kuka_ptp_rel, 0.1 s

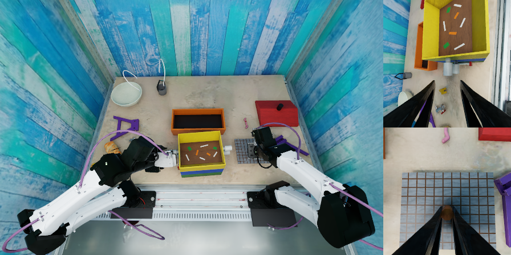R joints 17 60 26 -30 9 15, 227 -262 47, 45 -3 -89, 0 -100 4, 16. L joints -48 38 40 -50 -3 46, 153 151 172, 48 -46 -75, -86 -9 -50, 45. Camera -108 22 852, 49 3 -87, 1 -100 -2

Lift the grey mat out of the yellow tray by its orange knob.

R: PTP_REL {A1 0.05, A2 0.14, A3 -0.55, A4 1.00, A5 0.04, A6 -0.24}
R: GRIP(0.0)
L: PTP_REL {A1 -0.09, A2 -0.04, A3 0.06, A4 -0.14, A5 -0.08, A6 -0.08}
L: GRIP(43.6)
